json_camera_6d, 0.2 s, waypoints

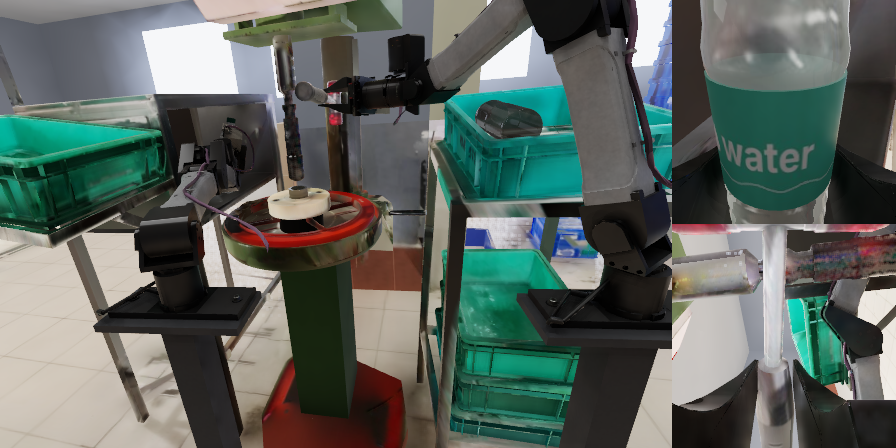R -23 -283 737, -84 -11 54, 4 96 26, 25. L -394 -234 1188, -26 -57 78, 93 7 36, 60. Camera 277, -7 -94 -34
{"right": {"position": [-0.023, -0.283, 0.737], "rotation": [0.547, -0.239, 0.802, 0.038, 0.965, 0.261], "gripper": 0.025}, "left": {"position": [-0.394, -0.234, 1.188], "rotation": [0.256, -0.821, -0.510, 0.931, 0.067, 0.359], "gripper": 0.060}}

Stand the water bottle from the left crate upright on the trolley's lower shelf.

{"right": {"position": [-0.023, -0.288, 0.733], "rotation": [0.547, -0.244, 0.801, 0.032, 0.962, 0.271], "gripper": 0.004}, "left": {"position": [-0.423, -0.243, 1.176], "rotation": [0.131, -0.801, -0.583, 0.911, -0.135, 0.390], "gripper": 0.045}}
